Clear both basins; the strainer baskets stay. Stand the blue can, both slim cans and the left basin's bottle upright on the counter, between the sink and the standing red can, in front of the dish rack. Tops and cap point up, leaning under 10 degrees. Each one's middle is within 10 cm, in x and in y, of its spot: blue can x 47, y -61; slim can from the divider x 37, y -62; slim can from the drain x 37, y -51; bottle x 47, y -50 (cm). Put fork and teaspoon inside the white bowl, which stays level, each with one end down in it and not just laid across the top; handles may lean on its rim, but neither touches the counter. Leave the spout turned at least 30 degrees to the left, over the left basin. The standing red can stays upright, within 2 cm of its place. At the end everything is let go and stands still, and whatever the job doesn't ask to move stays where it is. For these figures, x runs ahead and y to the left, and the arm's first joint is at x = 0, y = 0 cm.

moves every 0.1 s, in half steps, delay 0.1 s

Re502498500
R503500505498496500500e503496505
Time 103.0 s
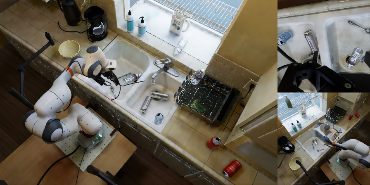C564 R459810418524597495430521568088e382743319

R504502511498490502500e509492510
R509502518496484501500e513486517
R512502522496480501500e519482519
R516502527493476503500e522480524
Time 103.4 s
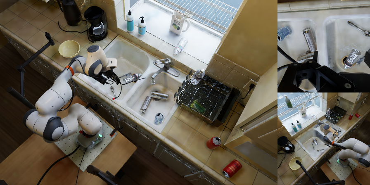C564 R461811421524597494423522559088e385741322

R517506533493472503500e527476529
R518508538491468505500e533474534
R520510540491464505500e534476536
R521510544491460505500e538476541
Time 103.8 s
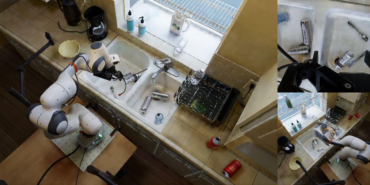C564 R464813429522597494410523538088e391737328

R524514547491458505500e541476544
R524520549489456504500e544476548
R525522553489454506500e548478553
R527526557489452506500e549480557
